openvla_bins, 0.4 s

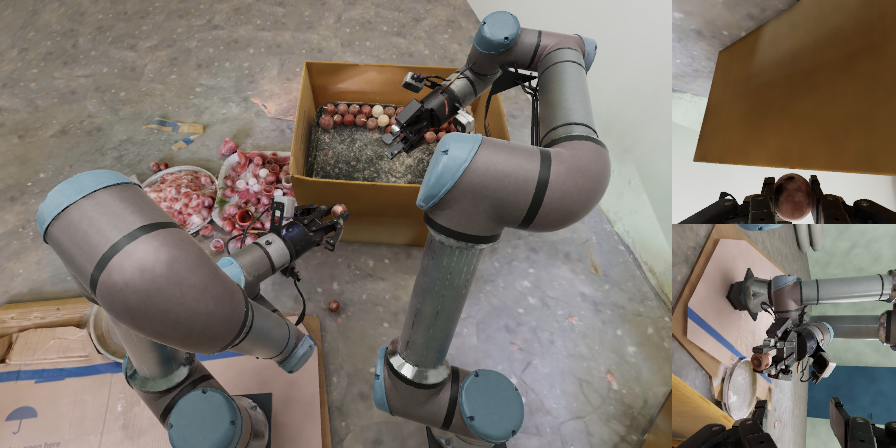R 116 -170 879, -78 62 -5, -24 -37 -90, 54. L 5 -26 905, 70 -44 56, -70 -58 42, 30. Camera 1112, -2 -52 -85

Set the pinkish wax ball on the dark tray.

104 143 122 115 108 127 156 138 100 116 139 136 124 0
